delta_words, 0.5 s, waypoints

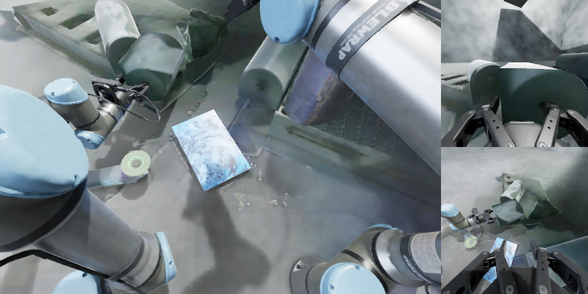R 43 255 510, -50 75 43, 66 0 75, 58. L -308 537 599, 22 11 97, 97 -1 -22, 87. Camera 745, 2 87 49, 100 -2 0

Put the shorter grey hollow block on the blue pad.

R right 0 tipaway 0 L right 9 up 4 near 2 ccw 3 close 1
